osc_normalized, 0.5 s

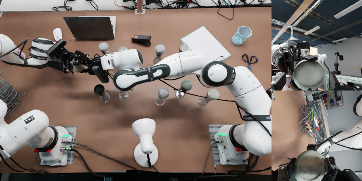R 356 348 258, -3 97 -24, 23 25 94, 64. L 364 346 255, -60 -72 35, -77 64 1, 89. Camera -44 18 1044, 32 2 -95, -1 -100 -2

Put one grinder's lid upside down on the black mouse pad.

[0.000, 0.000, 0.000, 0.000, 0.000, 0.000, 0.46, -0.002, -0.004, 0.003, 0.004, 0.002, 0.001, -0.90]
